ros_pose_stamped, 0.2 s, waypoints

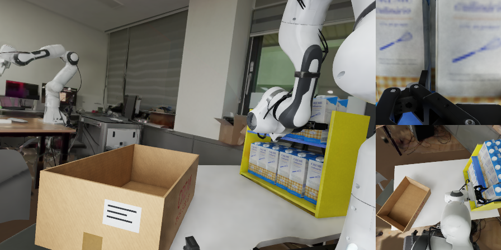R 490 -395 367, 8 -100 5, -100 -8 0, 87. Camera -176 382 359, 96 -29 -7, -28 -95 12
pose: {position: {x: 0.4895, y: -0.3955, z: 0.3673}, orientation: {x: 0.505, y: -0.468, z: 0.532, w: 0.494}}
gripper: {position: 0.0871}

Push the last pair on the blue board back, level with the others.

pose: {position: {x: 0.4801, y: -0.3563, z: 0.3623}, orientation: {x: 0.506, y: -0.459, z: 0.534, w: 0.499}}
gripper: {position: 0.0875}
